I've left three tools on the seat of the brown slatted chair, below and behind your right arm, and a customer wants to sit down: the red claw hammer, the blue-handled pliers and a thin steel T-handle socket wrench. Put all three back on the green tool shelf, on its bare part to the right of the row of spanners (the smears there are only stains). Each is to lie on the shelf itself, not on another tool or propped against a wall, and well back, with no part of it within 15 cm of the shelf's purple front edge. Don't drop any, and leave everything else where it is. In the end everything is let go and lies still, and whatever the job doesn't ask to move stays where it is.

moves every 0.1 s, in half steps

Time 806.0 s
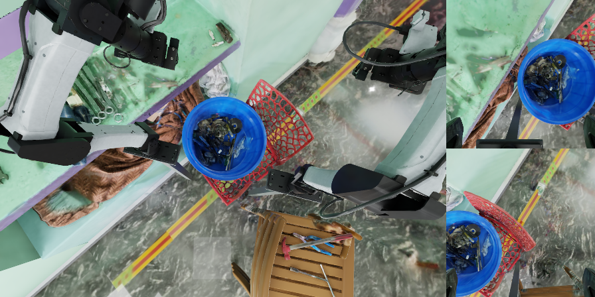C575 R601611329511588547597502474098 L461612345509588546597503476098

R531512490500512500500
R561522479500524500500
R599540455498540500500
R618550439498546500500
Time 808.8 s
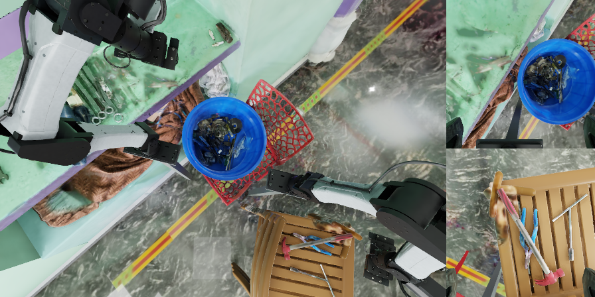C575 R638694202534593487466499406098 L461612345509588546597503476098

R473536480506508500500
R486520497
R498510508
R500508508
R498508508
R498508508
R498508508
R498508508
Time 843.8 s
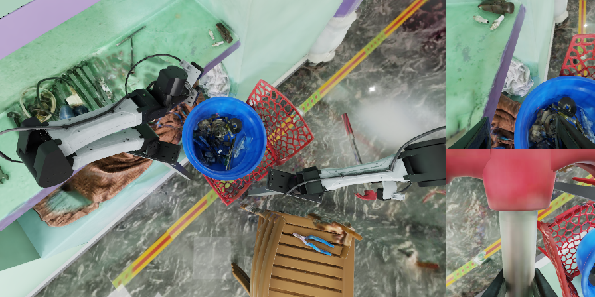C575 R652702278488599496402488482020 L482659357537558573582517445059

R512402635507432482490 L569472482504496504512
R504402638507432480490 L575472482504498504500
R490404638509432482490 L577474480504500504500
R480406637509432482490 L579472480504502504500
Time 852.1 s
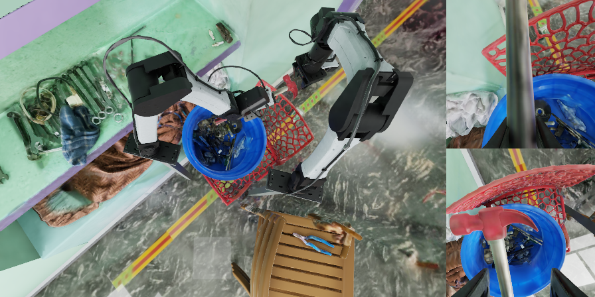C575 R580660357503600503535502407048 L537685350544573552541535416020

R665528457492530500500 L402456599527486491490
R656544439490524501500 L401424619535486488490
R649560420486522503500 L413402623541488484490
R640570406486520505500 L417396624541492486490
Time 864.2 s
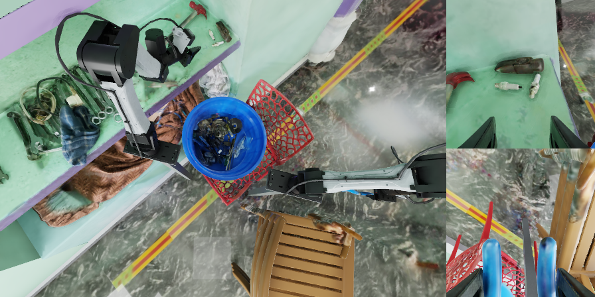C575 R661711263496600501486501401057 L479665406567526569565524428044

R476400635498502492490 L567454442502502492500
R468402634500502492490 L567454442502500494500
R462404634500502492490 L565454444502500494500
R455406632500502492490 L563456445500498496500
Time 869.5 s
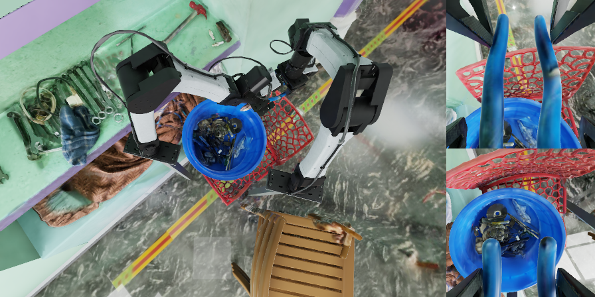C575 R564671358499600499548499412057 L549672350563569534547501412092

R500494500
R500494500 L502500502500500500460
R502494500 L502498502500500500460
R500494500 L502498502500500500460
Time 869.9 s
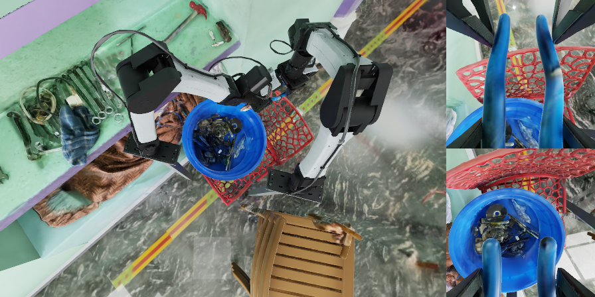C575 R564671358500600499548499412057 L549672350563569534547501412058

R500494502 L502498500500500500460
R500494502 L502498500500500500460
R500494502 L502498500500500500460
R500494502
R500494502
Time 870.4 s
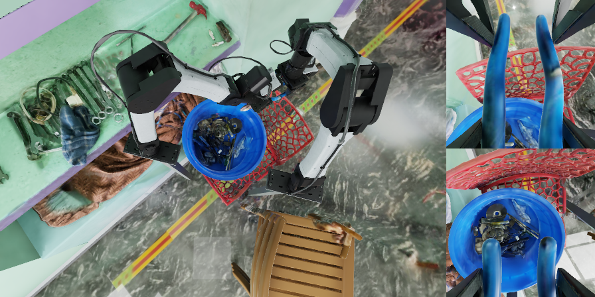C575 R564671358500600499548499412057 L549672350563569534547501412058

R500494502504500500526
R500494502504500500526
R500494500502500500522 L502496500
L506484502
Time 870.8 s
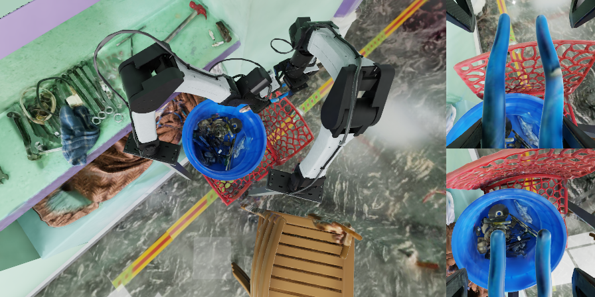C575 R564669358499600500548501412082 L548675349561571533547501412058

R500506498 L508478502502500494490
R500506498 L508478502502500494490
R510478499 L508478502502500494490
R518450499500500500500 L508478502504500494490
R544436506512510503500 L481486519507500488490
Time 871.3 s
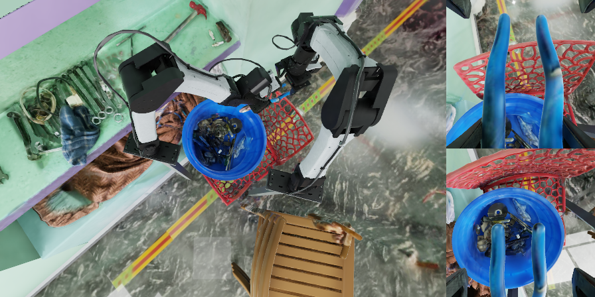C575 R565665357499600499548500412082 L548675349561572533547501412058

R568434510522520505500 L454496535511500483490
R586446507528528506500 L410498561515498479490
R590462505530532508500 L382492575519500479490
R584484499526530507500 L381464585524502473490
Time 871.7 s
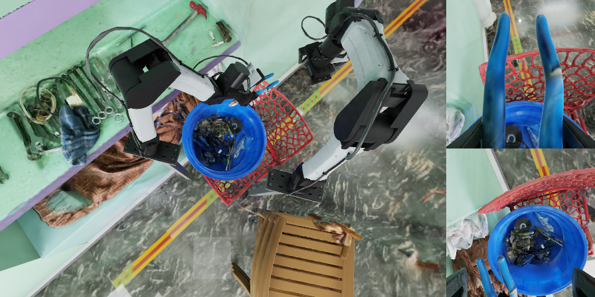C575 R580651362498598522532521408082 L535677363568560542553499415058

R577506488516528509500 L389448584528508472490
R563518488508520508500 L394446574528512472490
R551522487504514508500 L398450568528514474490
R527524487498508506500 L400452562525516475490
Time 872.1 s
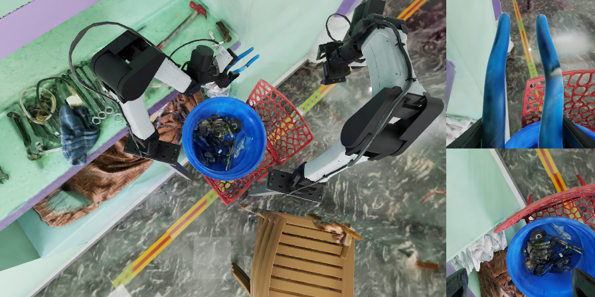C575 R591649362499595531519531407082 L515669382574541552557501418058

R509524486496502504500 L402452561525516477490
R499526488494498504500 L405458559521518479490
R499526488494498502500 L405472555517518483490
R499526488494500502500 L409470559515518483490
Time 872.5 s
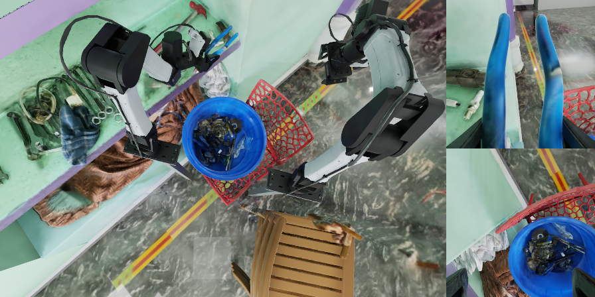C575 R592649362498595532518532407082 L495664398577528557559501419058

R501526486494500502500 L412452567521516483490
R501526486492500502500 L410444571521516485490
R501526486492500502500 L408448569519514487490
R501526488494500502500 L404460567514512493490
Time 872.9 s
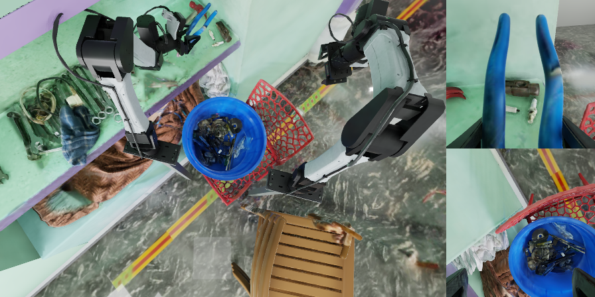C575 R592649362498595532518532407082 L476657414578516560560502420058

R501526488494500502500 L400470564510508497490
R501526488492500502500 L396480562506504500490
R501526486492500502500 L392488562506500504490
R501526488494500502500 L389508558499496512490
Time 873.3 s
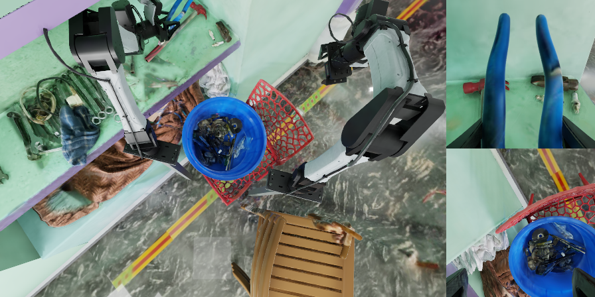C575 R592649362498595532518532407082 L455656427576518563564498423058

R501526488494500502500 L387524554495492518490
R501526486492500502500 L395542542490486528490
R501526486492500502500 L404550537488482535490
R501526488492500502500 L424558530484478541490
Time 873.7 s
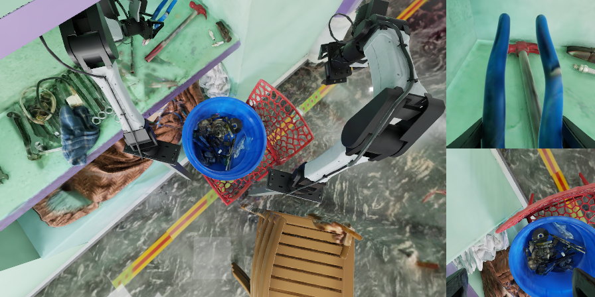C575 R592649362498595532518532407082 L437666434566537566573492432058

R501526488494500502500 L436562528479476547490
R501526488492500502500 L453560521475476545490
R501526486492500502500 L463556520476476541490
R503526488492500502500 L473552515480478533490
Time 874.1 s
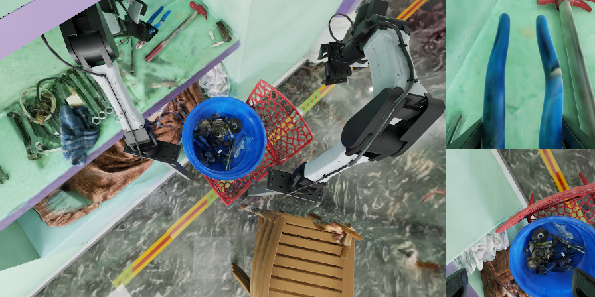C575 R591649362498595532518532407082 L427677436546560566584496446058

R501526488492500502500 L491550512482484527490
R501526488492500502500 L504544506487492517490
R501526488492500502500 L506536506491496512490
R503526488492500502500 L506516506498498506490
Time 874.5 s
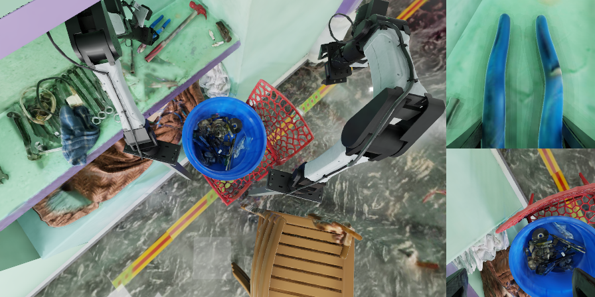C575 R591649362498595532518532407082 L426684436536569563587499451058

R503526486492500502500 L508502504
R501526488494500502500 L510502503
R501526488494500502500 L510502503
R501522488494500500500 L512502503
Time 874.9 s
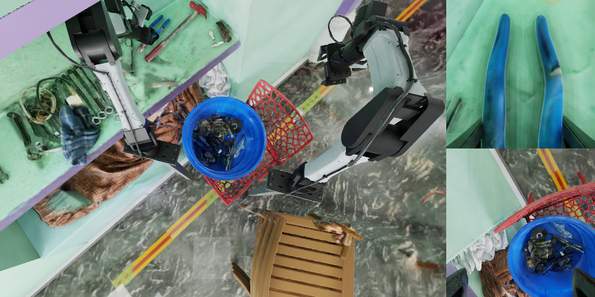C575 R591650362497595531518531407082 L426685437535569563588500452058

R502520492 L512502503
R502518492 L512502503
R500518492 L512500503
R500518492 L512500503
R500518492 L510500503
R500518492 L512500503
R500518492 L512500503
R500516494 L510500503
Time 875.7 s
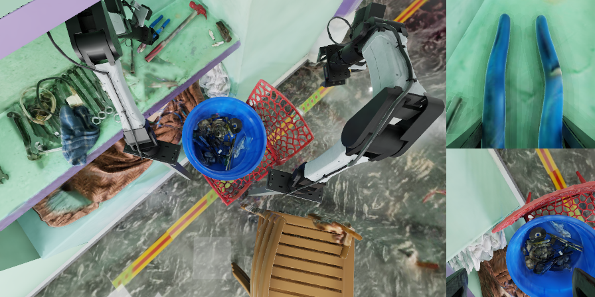C575 R591651361497595530518530406082 L426685437534569563588500452058

R502510496 L512500503
R502506498 L512500503
R502504498 L510500503
R502504498 L510500503
R502504498 L512500503
R502504498 L512500503
R502504498 L512500503
R502504498 L512500503
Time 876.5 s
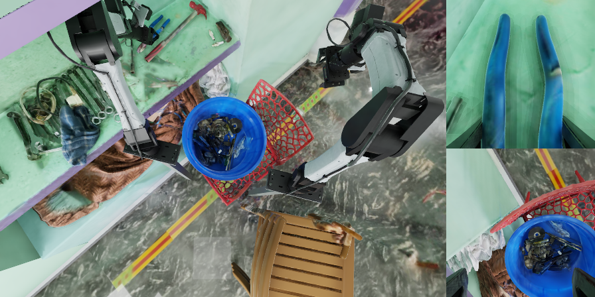C575 R591652360497596529518529406082 L426685437534569563588500452058

L512500503
L510500501
L508500498
L506502498
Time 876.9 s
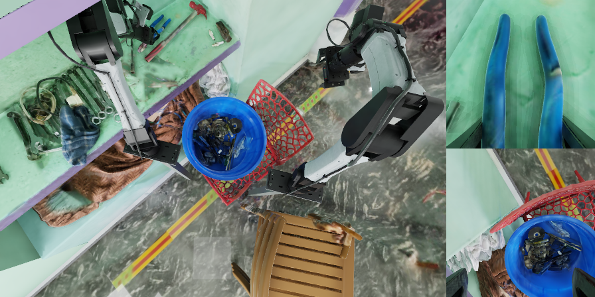C575 R591652360497596529518529406082 L426685437534569563588501452058

L504500498
L504500498
L504506498
L504510498
L504512498
L504516496
L504516494498502498524
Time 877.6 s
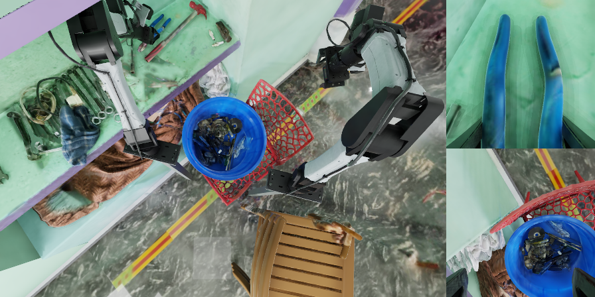C575 R591652360497596529518529406082 L426684438534569564588502452058

L504516494498502498524
L504516492496502498520
L503518488494502498500
L503518488494502498500
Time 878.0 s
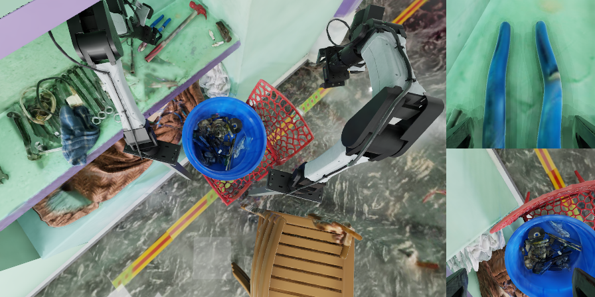C575 R591652360497596529518529406082 L427684439535567565587502451080

L501518488494502500500
L501502488503508490500
L501486486511514483500
L503460482526516469500
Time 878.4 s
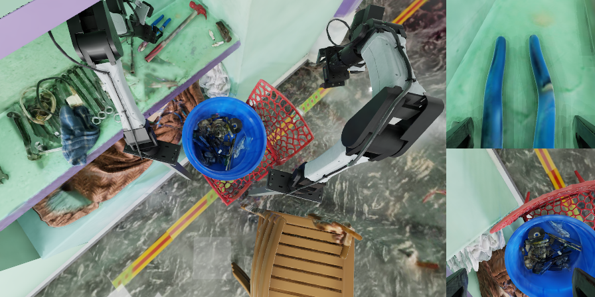C575 R591652360497596529518529406082 L428680440540561568585503447080

L502444470534516458500
L511442449535500450500
L524432437533486446500
L549442417523470451500
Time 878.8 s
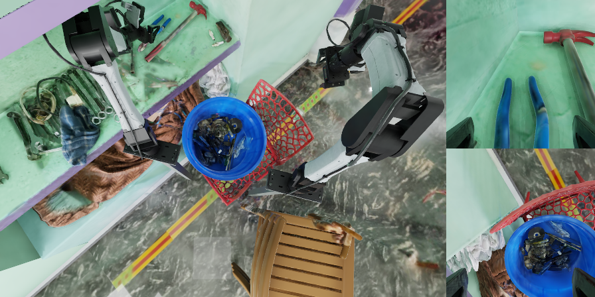C575 R591652360497596529518529406082 L429669437548527583586507449080

L563464405513458455500
L580492396498450464500
L576512394490442471500
L562512391485440485500
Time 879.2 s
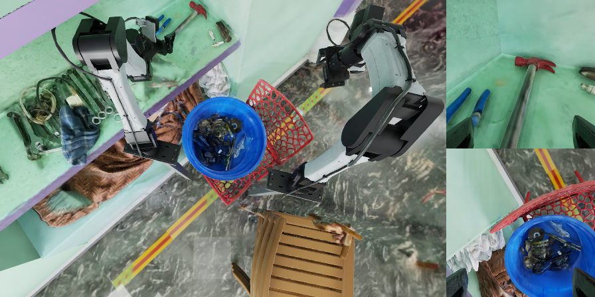C575 R591652360497596529518529406082 L446665422541514590591498459080

L548504391484438493500
L536496386482438501500
L529488383482440505500
L521486379478440507500
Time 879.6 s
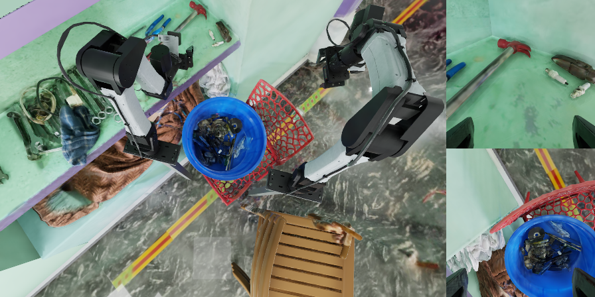C575 R591652360497596529518529406082 L466665400523526594597495478080

L515484379477440509500
L507478384482442507500
L500474390486442505500
L493464411492446500500
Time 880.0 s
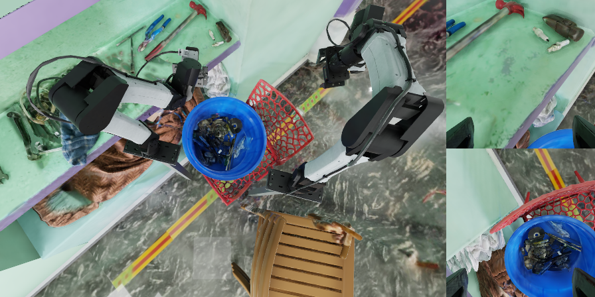C575 R591652360497596529518529406082 L477666379505546589600504492080

L498450432500448494500
L495450452505454488500
L494458462507460486500
L485466481511468487500
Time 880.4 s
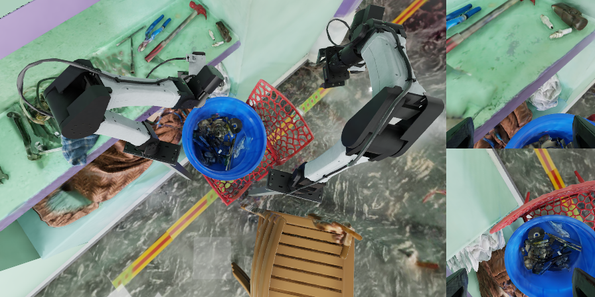C575 R591652360497596529518529406082 L480661369493551586600505505080

L482476495513476489500
L476486501510482495500
L474494501506488502500
L476496501506490504500
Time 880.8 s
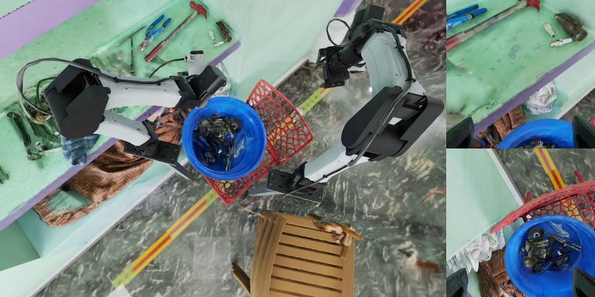C575 R591652360497596529518529406082 L481660368491550586599499511080

L476496501506492504500
L476496501506492506500
L476496501506492506500
L476496499506492506500
L476496499506492506500
L476496499504492506500
L476496499504492506500
L478496499504492506500
L478496501506492504500
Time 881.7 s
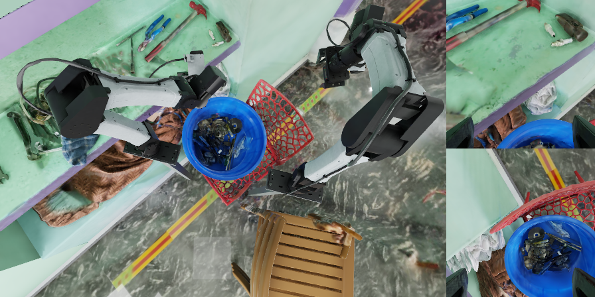C575 R591652360497596529518529406082 L480659368491550586599499511080

L478496501506492504500
L478496501506492506500
L478496499504492506500
L478496499504492506500
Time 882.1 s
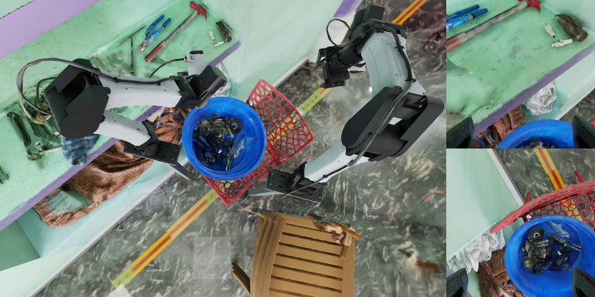C575 R591652360497596529518529406082 L480659368491549586599499511080

L478496501504492506500
L478496501506492506500
L478496501506492506500
L478496501506492506500
L478496501504492506500
L478496501504494506500
L480496501504494506500
L478498499504494506500
L478496499504492506500
L478496499504492506500
L478496501504492506500
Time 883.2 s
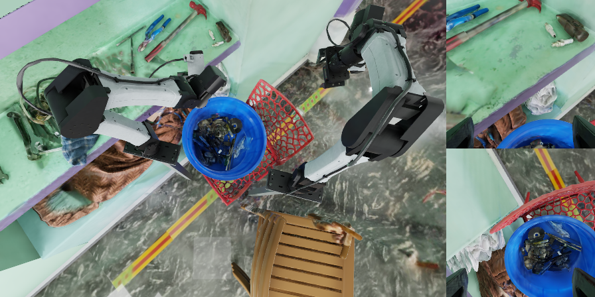C575 R591652360497596529518529406082 L480659368490550586599499512080

L480496501506494506500
L480496501506494506500
L478498501504494506500
L478498499504494506500
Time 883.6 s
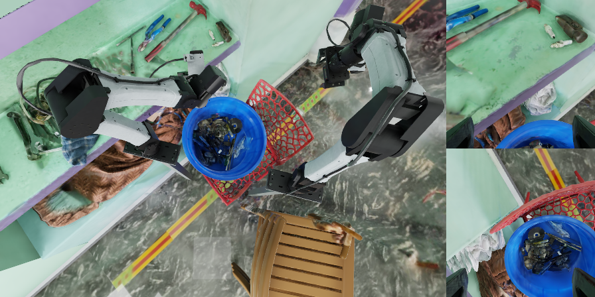C575 R591652360497596529518529406082 L481659368491549587599498512080

L478498499504494506500
L478498499504494506500
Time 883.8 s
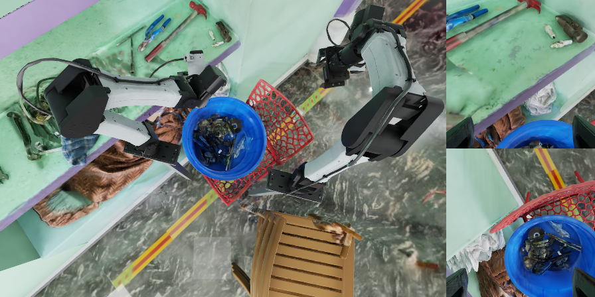C575 R591652360497596529518529406082 L481659368491549587599498512080

done
